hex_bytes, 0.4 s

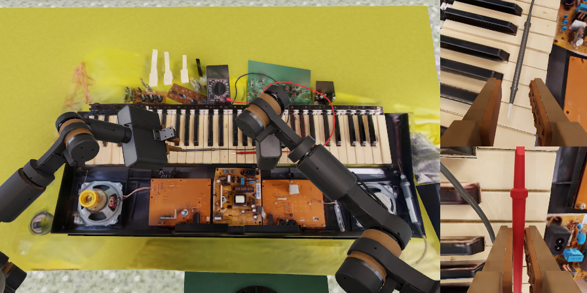R 101 861 325, 1 100 0, 2 0 -100, 6. L -119 832 332, 63 76 15, 23 0 -97, 17. Camera 935, -1 93 37, 100 1 0

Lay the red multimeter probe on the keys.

8037FC830800800800FFF800800800800800800C81
